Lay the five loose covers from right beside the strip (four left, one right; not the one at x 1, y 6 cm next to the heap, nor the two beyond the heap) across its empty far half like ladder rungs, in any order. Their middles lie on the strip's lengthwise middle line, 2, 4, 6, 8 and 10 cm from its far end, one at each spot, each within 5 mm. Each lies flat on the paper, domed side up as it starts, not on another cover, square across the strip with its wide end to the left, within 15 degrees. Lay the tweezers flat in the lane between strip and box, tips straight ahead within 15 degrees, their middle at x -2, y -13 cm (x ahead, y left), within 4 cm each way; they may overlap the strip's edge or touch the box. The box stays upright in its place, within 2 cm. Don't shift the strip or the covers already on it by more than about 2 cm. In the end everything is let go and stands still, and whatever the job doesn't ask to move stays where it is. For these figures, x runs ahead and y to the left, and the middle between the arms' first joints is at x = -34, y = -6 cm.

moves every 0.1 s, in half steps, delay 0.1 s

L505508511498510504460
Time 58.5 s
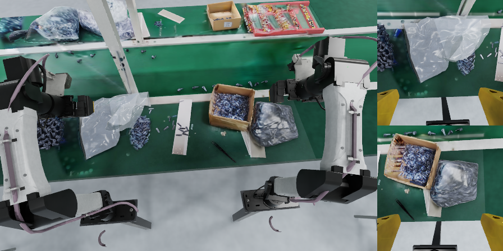C561 R583638358496590543600502504094 L408635345499588548600498507094

L511514521495522509460
L528534545490548517467
L540548568487570526485
L563566583486596534493
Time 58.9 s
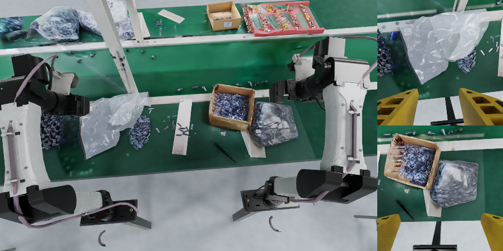C561 R583638358496590543600502504094 L410638349501590544600502493044

L573578588485612538500
L589588582485626540500
L598594577487632540500
L607596570490636537500
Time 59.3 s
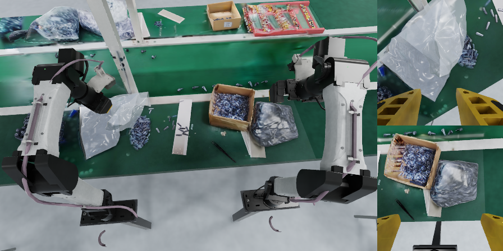C561 R583638358496590543600502504094 L423654363508595529579512440040

L614596561492638535500
L619600548494640531500
L624602539495642529500
L620600526497638523500
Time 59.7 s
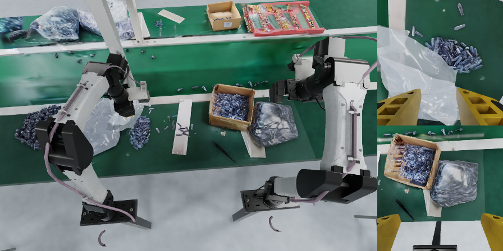C561 R583638358496590543600502504094 L443674371508599512518511402040

L617600516496632521500
L603592505496618515500
L593588501495608513500
L572574499497586508500
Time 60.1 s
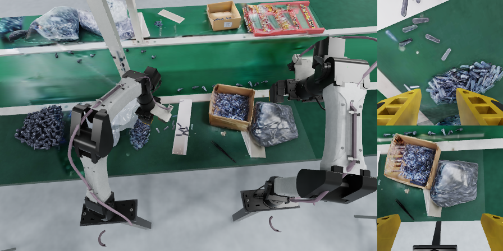C561 R583638358496590543600502504094 L461693371503600501454502411040

L557562501499568506500
L537538506500544502500
L521524508500526502500
L513510510502514500500
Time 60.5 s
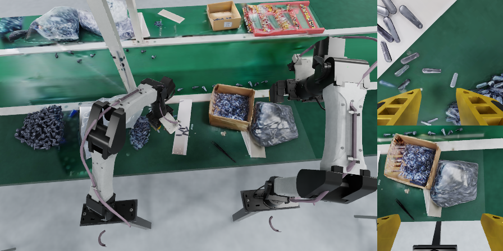C561 R583638358496590543600502504094 L468704369499600496428496431040

L514502512504508498500
L514498512506506497500
L514498512504506498500
L513498508
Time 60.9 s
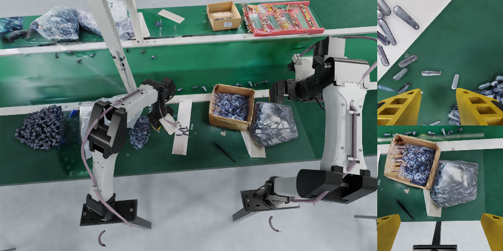C561 R583638358496590543600502504094 L468705369498600496426496433040

L513498508
L511498507
L509498505
L504500503
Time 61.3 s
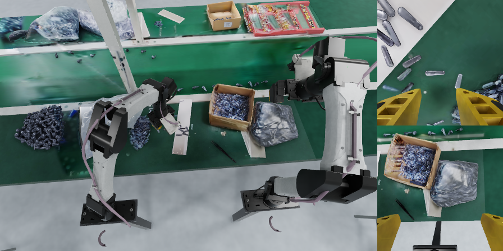C561 R583638358496590543600502504094 L469705370499600497425497434040

hold
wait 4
L504508500502498500500
L508514497504500500500
L507526489
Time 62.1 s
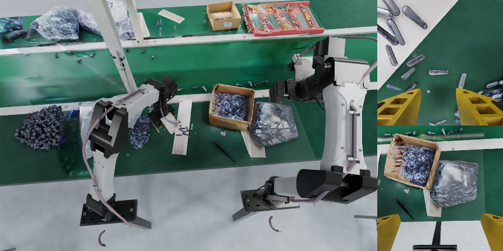C561 R583638358496590543600502504094 L471705372500600499424499435040

L499538478498498502500
L493542475
L491540475496496502500
L489532479496496502500
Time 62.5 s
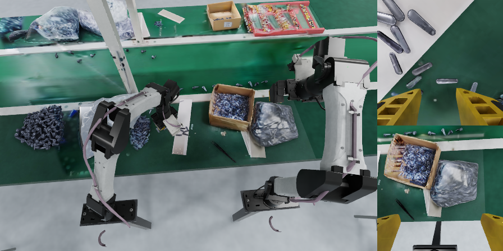C561 R583638358496590543600502504094 L473709372501600503423503436040

L487526477495496505500
L488516481495494505500
L490514483495494505500
L488514483495494505500
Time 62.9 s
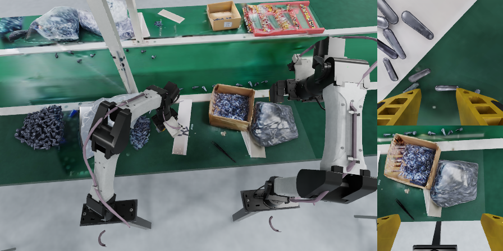C561 R583638358496590543600502504094 L473711371502600503423503437040

L488514483495494505500
L488514483495496505500
L490512485497496504500
L493508489
L493508489
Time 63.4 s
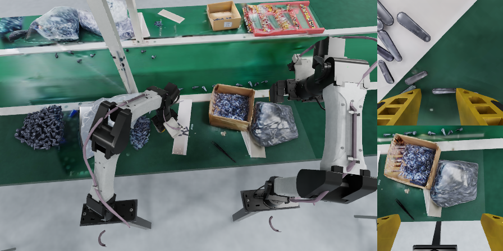C561 R583638358496590543600502504094 L472711370500600502424502436040

L493508489
L493508489
L493508489
L493508489
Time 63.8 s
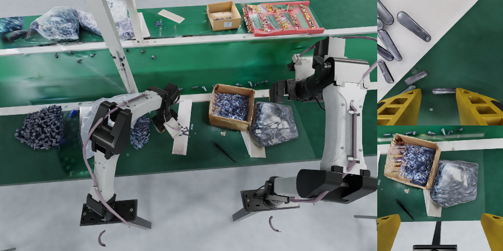C561 R583638358496590543600502504094 L472711370500600503424502435040

L493508489
L493508491
L493508491
L493508491
L493508491
L495488495500500498500
L498468500505500495500
L498460500505500495500
L496454500
L496472500500500498500
L496488502500500498500
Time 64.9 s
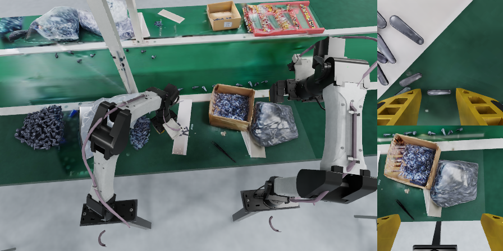C561 R583638358496590543600502504094 L471711369499600501424500435040

L499498508
L501508510
L499506508
L499504508
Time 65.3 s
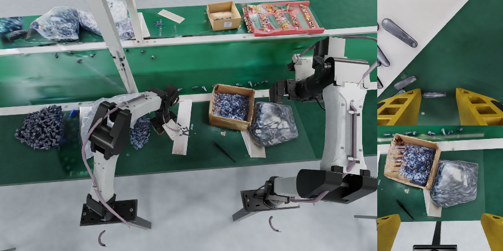C561 R583638358496590543600502504094 L471712368499600500424499435040

L499504506
L499504506
L499504506
L499504506
L499504506
L499504506
L499504506
L499504506
L499504506
L499504506
L498504504
L500504504500500498480
L500504504500500498480
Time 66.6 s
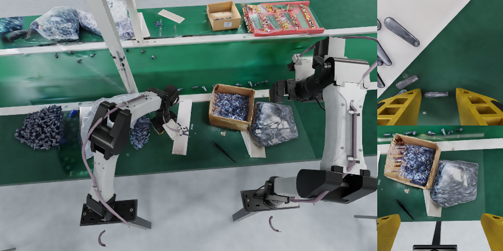C561 R583638358496590543600502504094 L471712368499600501424500435035

L500504504500500498490
L500504504500500498493
L500504504500500498493
L500504504500500498493
L500504504
L500504504
L505474511507500495490
L508444517515500490490
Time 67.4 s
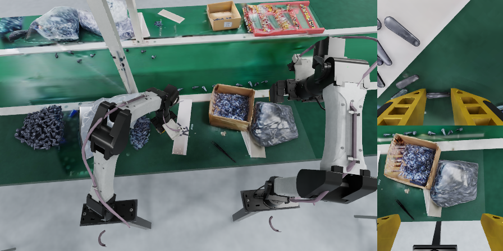C561 R583638358496590543600502504094 L471712368499600501424500435028

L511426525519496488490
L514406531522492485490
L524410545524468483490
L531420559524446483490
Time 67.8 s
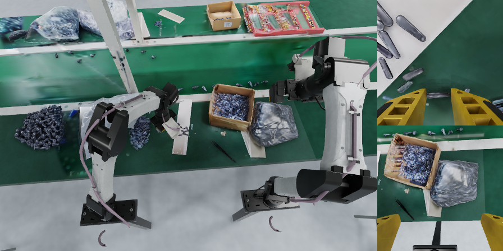C561 R583638358496590543600502504094 L472708369501600505426504433023

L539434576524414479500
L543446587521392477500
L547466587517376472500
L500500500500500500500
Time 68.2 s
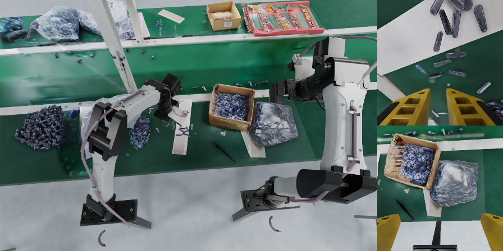C561 R583638358496590543600502504094 L477702379505599516459517411018

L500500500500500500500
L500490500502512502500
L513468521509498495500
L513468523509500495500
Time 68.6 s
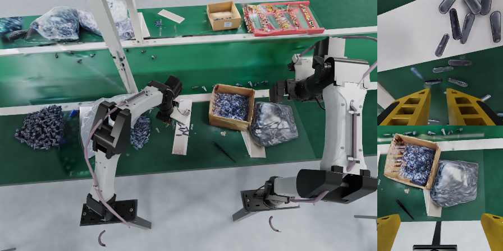C561 R583638358496590543600502504094 L476706378503599514465514407018

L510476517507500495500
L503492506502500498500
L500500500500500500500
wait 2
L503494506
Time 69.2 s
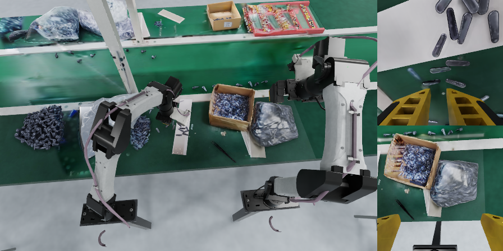C561 R583638358496590543600502504094 L476706378502599513465513407018

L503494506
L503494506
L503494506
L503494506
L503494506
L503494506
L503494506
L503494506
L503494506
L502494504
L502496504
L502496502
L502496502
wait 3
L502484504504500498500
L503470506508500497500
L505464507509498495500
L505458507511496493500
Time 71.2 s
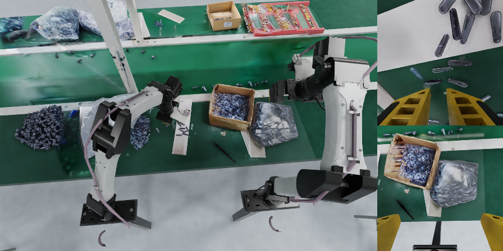C561 R583638358496590543600502504094 L476706378503599514465514407018

L505458507511494491500
L505458505513490490500
L502464504513486488500
L500472498510482487500
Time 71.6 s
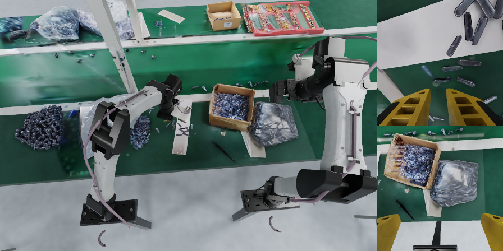C561 R583638358496590543600502504094 L478703381506598520469520407018

L497480492508480487500
L497482490508478485500
L497482490508476483500
L497480490508474481500
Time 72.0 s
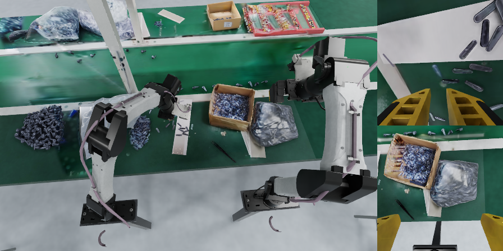C561 R583638358496590543600502504094 L479702383510596527479529406018

L497482490508472479500
L497482488507470477500
L494484487507470475500
L494484487507468473500
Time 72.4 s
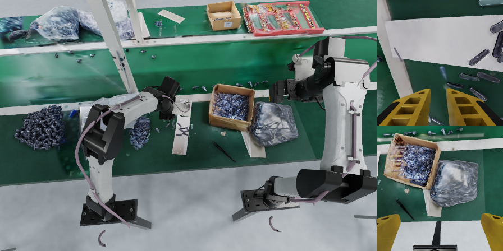C561 R583638358496590543600502504094 L479702384515592536495537407018

L494486485505470471500
L494486483505470471500
L494488481503472471500
L494488481503472471500
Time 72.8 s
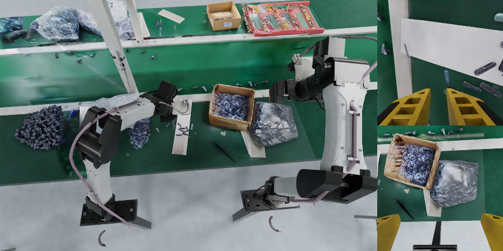C561 R583638358496590543600502504094 L480702384521587544514542410018

L493488479502472469500
L493488479502472469500
L491488477500474470500
L491490477500474470500
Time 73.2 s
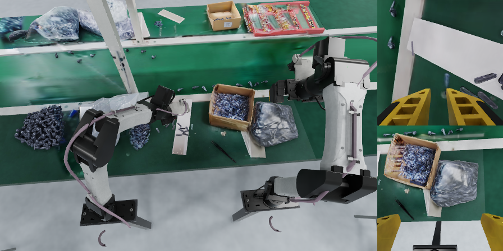C561 R583638358496590543600502504094 L480702384526582551532543415018

L491490475500474468500
L489490473498476468500
L486492471498476468500
L487492473498476468500
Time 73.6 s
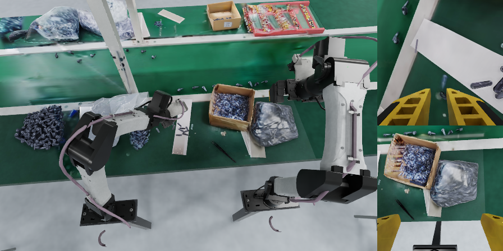C561 R583638358496590543600502504094 L480702382531576557548540422018

L484492472498476468500
L484494472496478468500
L482494470496478468500
L482494470496480468500
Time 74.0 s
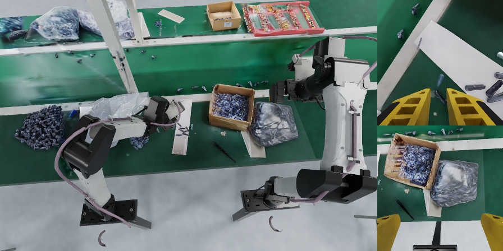C561 R583638358496590543600502504094 L480702380535570562562533429018

L480496470496480470500
L480496470496482470500
L478496470495482472500
L478496468495484472500
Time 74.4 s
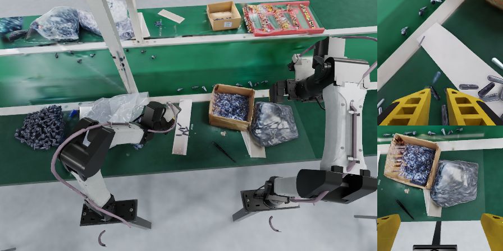C561 R583638358496590543600502504094 L479702377538564567573523436018

L480496470495484474500
L480496470495486474500
L480498472495488478500
L480498472495488478500
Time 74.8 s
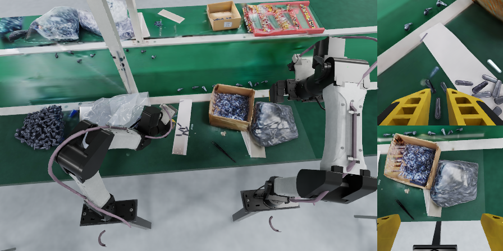C561 R583638358496590543600502504094 L477702374541560569580514441018

L481498474496490482500
L481500476494490483500
L483504478494492487500
L483508480495494489500
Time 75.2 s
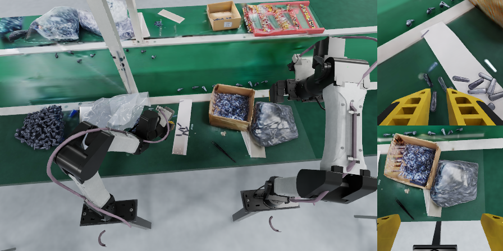C561 R583638358496590543600502504094 L476703372542557571584506446018

L486514484493496493500
L488522483493496495500
L488526485494498497500
L486534484490498499500
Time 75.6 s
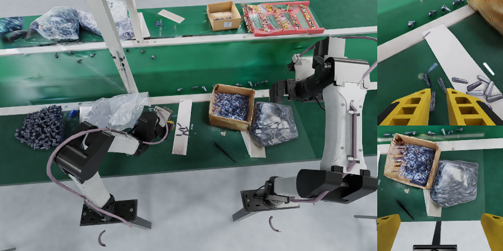C561 R583638358496590543600502504094 L476702372543555572585502448018

L486536482488500503500
L486530482490500503500
L486524484492500501500
L486524484492500501500
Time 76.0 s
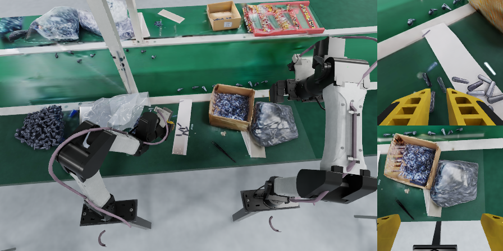C561 R583638358496590543600502504094 L476703372543555572586501448018

L486524484492500503500
L486524484492500503500
L488520485494500503500
L493514489
L495508495
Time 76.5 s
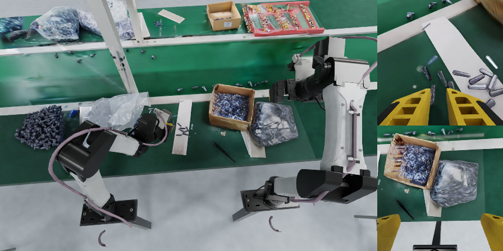C561 R583638358496590543600502504094 L475706371542557570586501448018

hold
hold
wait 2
L498504504500502500508
L495508507500502500508
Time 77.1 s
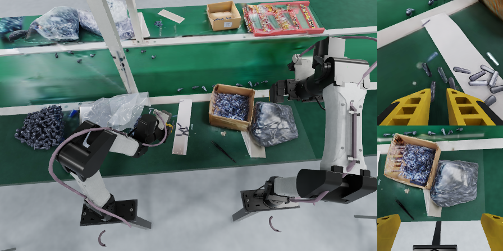C561 R583638358496590543600502504094 L474707370542558570586500448019

L493514511500502500505
L494516513
L497516510
L501512510
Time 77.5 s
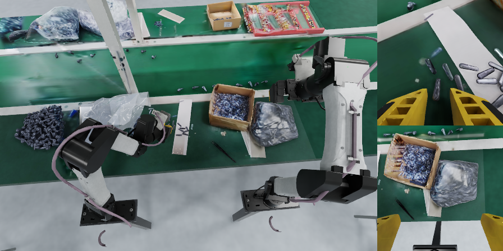C561 R583638358496590543600502504094 L473710371542559569586499449026

L503506508
L503502508
L503502506
L502502504
